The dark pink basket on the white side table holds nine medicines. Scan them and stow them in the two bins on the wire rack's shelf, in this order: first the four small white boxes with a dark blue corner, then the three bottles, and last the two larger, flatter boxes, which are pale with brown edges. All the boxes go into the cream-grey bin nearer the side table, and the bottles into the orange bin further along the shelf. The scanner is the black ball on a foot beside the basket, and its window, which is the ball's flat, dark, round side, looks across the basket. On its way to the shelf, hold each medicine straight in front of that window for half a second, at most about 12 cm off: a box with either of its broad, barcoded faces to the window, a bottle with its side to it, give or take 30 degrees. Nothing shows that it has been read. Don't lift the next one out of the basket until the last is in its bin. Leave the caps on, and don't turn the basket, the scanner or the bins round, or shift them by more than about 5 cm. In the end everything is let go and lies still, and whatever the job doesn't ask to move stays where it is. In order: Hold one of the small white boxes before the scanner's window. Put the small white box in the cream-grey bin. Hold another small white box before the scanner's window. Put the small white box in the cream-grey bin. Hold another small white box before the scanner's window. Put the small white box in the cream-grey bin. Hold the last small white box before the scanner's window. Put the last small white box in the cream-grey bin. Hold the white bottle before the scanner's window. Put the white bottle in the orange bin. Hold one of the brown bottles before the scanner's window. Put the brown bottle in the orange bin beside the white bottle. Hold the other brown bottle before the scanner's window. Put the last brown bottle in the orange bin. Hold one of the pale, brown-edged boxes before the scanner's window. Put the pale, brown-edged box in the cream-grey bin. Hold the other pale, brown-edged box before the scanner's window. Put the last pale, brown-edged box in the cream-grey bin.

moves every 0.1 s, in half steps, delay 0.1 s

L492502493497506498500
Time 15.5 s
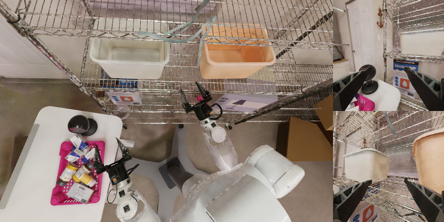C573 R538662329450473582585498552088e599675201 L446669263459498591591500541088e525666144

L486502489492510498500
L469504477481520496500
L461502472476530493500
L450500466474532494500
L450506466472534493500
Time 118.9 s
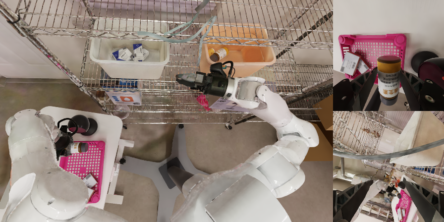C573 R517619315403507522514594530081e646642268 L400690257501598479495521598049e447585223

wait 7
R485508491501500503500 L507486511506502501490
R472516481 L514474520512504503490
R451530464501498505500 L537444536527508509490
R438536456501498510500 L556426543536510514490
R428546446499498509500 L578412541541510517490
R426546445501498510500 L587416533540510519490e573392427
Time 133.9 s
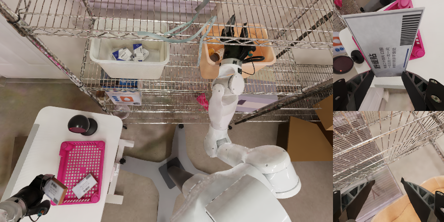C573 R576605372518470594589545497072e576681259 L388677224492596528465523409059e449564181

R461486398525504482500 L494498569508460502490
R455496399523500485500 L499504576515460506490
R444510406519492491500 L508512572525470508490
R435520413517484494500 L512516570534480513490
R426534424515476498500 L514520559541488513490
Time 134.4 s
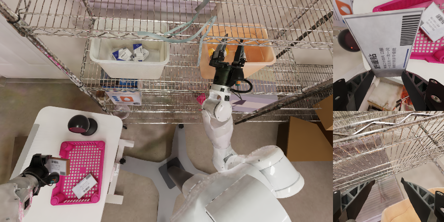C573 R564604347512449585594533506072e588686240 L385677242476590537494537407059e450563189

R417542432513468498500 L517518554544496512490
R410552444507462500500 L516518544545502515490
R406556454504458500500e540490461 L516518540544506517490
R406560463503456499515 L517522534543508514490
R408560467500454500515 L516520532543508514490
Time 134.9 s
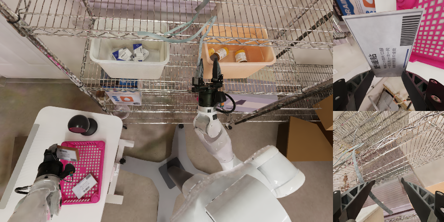C573 R542614331486441579587531539075e600684227 L388680255465564568486569429059e442574180

R411558470497454501509 L511518528542508516490
R412558471497454501500 L510516527541510517490
R413558474497452501500 L506514522537510515490
R413556474495452501500 L501512517532510512490
R415554475493454500500e508500537 L498506511522506511490
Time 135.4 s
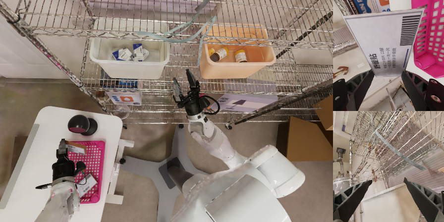C573 R519629323454441567562533571086e609682231 L391684263466530589470586460059e434595172

R415554475490454501500 L499504506514502508490
R417554476488454500500 L501500505507502504490
R418552474488454500500
R422548475487456499500
R425546474484456500500
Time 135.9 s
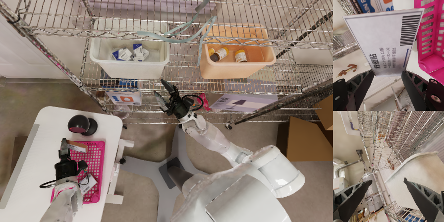C573 R497641316430446547527542587086e609682241 L391685264467521592466588467059e433603171

R442534480487468499500
R460526488491480499500
R481512493496490500500
R493504500
hold
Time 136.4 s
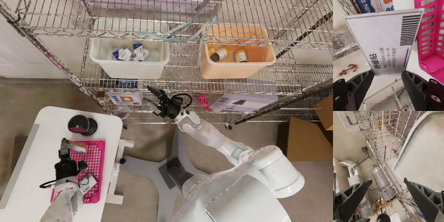C573 R487648312421450536508549587086e606683248 L391685264467521592466588468059e433603171

hold
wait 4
R490508494496494500500 L507494504499506497490
R478514489494486499500 L515486506499510495490
R461522479488474497500 L527474514495522492490
R446528473482466499500 L541464522494532487490
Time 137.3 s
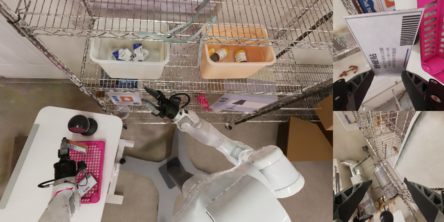C573 R483649310418452532502553585086e604683249 L394683265473522594466589469059e433601171

R440530467478464498500 L540458523492536486490
R439532466476464497500 L538460522492538486490
R441528463475462495500 L535462523492538486490
R443528464474462494500 L533464522492538486490
R445522463473464495500 L532466524492538486490
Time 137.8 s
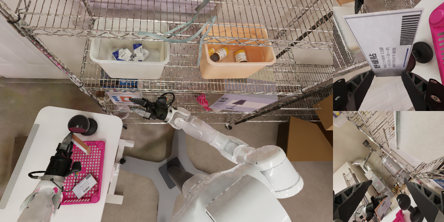C573 R467657300409460510475572565086e595683256 L406672272514530594471592475059e434592177

R446524461473466495500 L531470523493538484490
R447520459474466494500 L526474522494532487490
R447520459472466493500 L521478519493526489490
R447518459470468492500 L515486514495520492490
R448518458470468492500 L508492510498512496490
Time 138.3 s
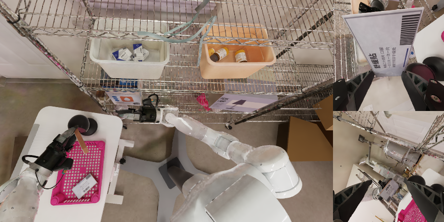C573 R455662291407465492465586538086e585682261 L413665277541531586475594478059e433591186

R448514458471468490500 L505500503497506498490
R447514457471468490500
R444512453468468491500
R442514452469468489500 L500504500
R432510446469468489500
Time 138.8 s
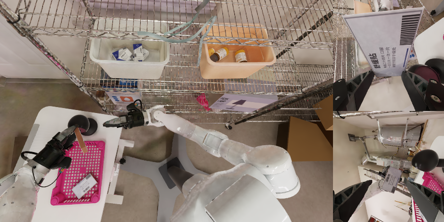C573 R441665279409468473466594502086e570678263 L414665277545532584476594477059e433592189

R422506442469470489500
R422498447479478492500
R428494460488488493500
R445490472495494497500
R457490479e461466512
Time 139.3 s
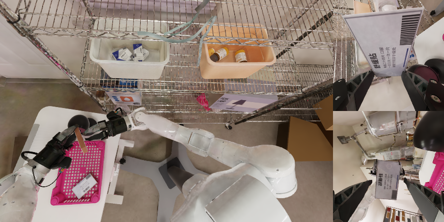C573 R424664266413468462475594478086e551670263 L414665277545532583476594477059e433592189

R469496489499500497493e477474515
R478496487501500498493
R486498492500500500460
R493498496500500500460
R498502499500500500460
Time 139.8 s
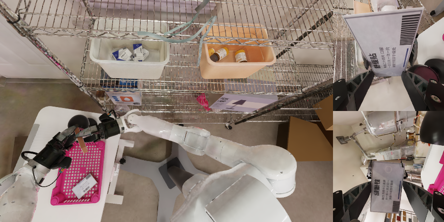C573 R417662264414468462475594477065e545665265 L414665277545532583476594477059e433592189

R498504499501500498460
R498504499501500498460
R498502499501500498460
R501504498
R501504498
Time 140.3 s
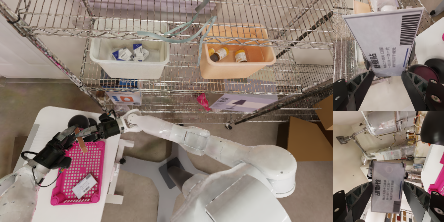C573 R417662264414468462475594477062e545665265 L414665277545532583476594477059e433592189

R499504497e500496507
R498504499e500496507
R499504497
hold
hold
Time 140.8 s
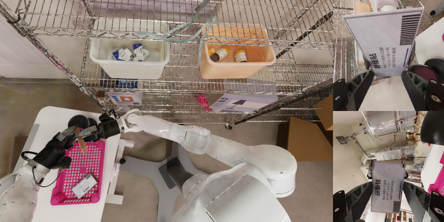C573 R417662264413468462475594477062e545664266 L414665277545532583476594477059e433592189

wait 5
L501500498500500500526
L499498497500500500526
R509500505 L494494487500498500521
R520492514501502503490 L485494475
R530480532507510504490 L475498448494492503500
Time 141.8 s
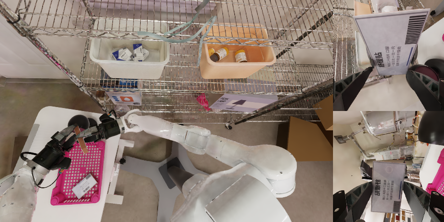C573 R419663264413469461476595479062e549666266 L413664275545532583476594477083e434590186

R534468541512516503490e561530522 L467498427488484505500
R537446555521526503490e569528525 L473510424483476506490
R535434558528532503490 L483524430480470507490e528444461
R533422559529534506490 L494532439480468507494e532438482
R528422558530534504490 L499538443477470507500
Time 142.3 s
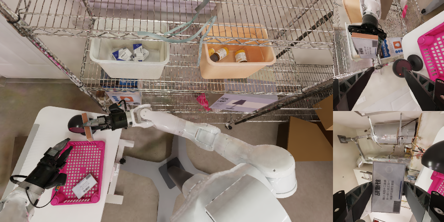C573 R427653279405476479474597505062e562672271 L407668258524547585477588458073e439580177

R526426557531534502490 L504542446477470507500
R525426559531534502490 L506542447476468509500
R525428559531534499490 L513548443477468507500
R525428559532534498490 L515552439479468508500
R527424560532534498490e506494510 L519558428480466507500
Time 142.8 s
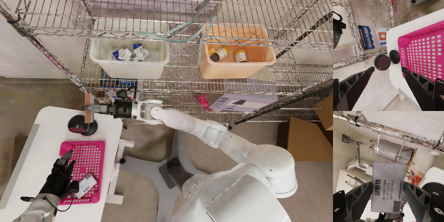C573 R432639293402481502483592536062e568673274 L408678246498562578484577438074e445570178

R529424561531534495490e500492512 L524556421482466508500
R536422565528536491490 L524548428478468501500
R541422568529536490490 L521536441477468496500
R550424576525534485490 L512522456477468496500
R557426585521532480490 L511520462475470495500
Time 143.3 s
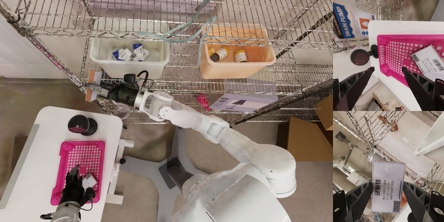C573 R440623311405487529508579561062e569669280 L412690229475576561503563423073e449565179

R562432592515528483490 L509514473476472493500
R560442596509526485490 L507510476476470493500
R551462598500520493490e499478521 L505508480476472493500
R543468600496514502490e499486513 L506506482476472490500
R533492605490510508490 L505506484476472490500
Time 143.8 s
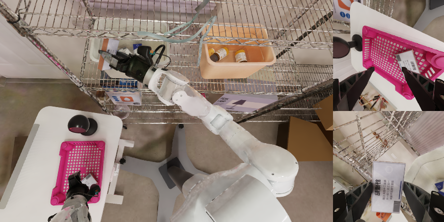C573 R454610336413496550532572562062e570662288 L414693222468588534530544415073e453560184

R527496607487508513490 L504506486475472492500
R521514606479508516490 L501506487475472492500
R516522602473508519490 L497504489476472490500
R509534580465508512490 L497502489476474490500
R506540561462508505490 L496502491476474493500
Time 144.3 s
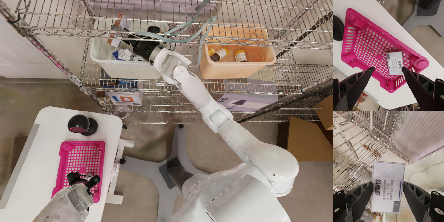C573 R460614361418496557528585545062e569659289 L416695218472596504555520419073e454559191

R502536536461506500490 L497502494480476495500
R502540524461506495490e461488491 L497502494482480494500
R498534511463506492490e460486493 L496502495487486495500
R499538506461506491490 L495500497492490498500
R498534503464504490490 L494500499496496500500
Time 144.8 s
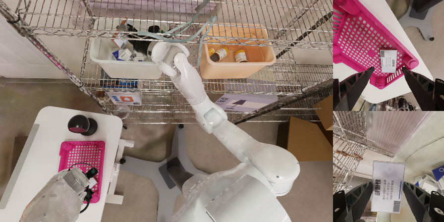C573 R461626369423521560534593511062e560656288 L416695216478596485569504428073e453561198

R496536502465504489490 L496500500
R494538499463506488490
R491540495463504488490
R489544496464504486490
R489546498464504486490
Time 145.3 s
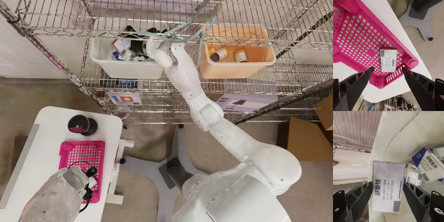C573 R460639369431552551546585476062e552647290 L416695216479596484569503428073e453562199

R484546495468504488490
R483548497470504487490
R482540499477500491490
R485530502484500495490
R485526505490500497490
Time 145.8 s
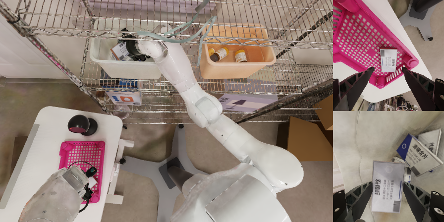C573 R457649368438568540553573457062e547637291 L416695216479596484570503428073e453562199

R482520503494500499490
R484514504
R485512505498500499490
R491506504498500499521
R496504500500500500521
